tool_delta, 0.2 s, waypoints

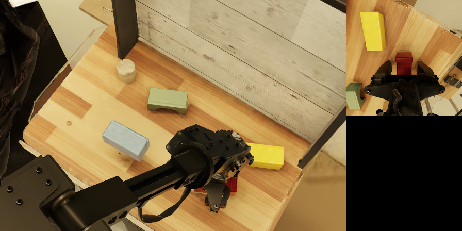R 63 740 182, 1 100 0, -13 0 -99, 51. Camera 771, 0 93 36, 100 0 0

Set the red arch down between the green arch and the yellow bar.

R499499501499500500449
